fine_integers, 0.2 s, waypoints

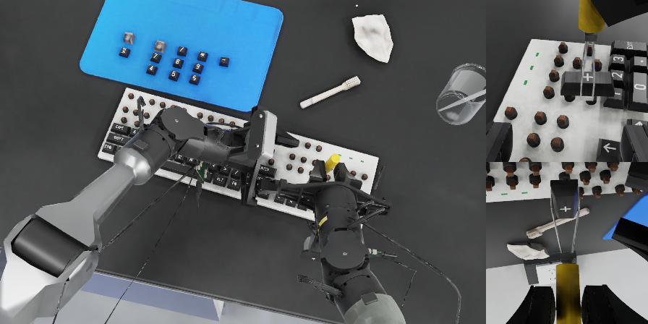R 458 -98 129, 82 15 -56, -9 99 13, 13. L 476 -37 68, 13 -85 -51, -99 -9 -11, 58. Camera 114 -38 990, 36 8 -93, 21 -98 0
45756,-9846,12863,-260,21655,1911,1344,47620,-3677,6847,16596,-16044,10512,5780

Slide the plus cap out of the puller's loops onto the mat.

45901,-9560,13556,-198,21549,2195,0,46864,-4266,7698,16151,-15442,10387,5832
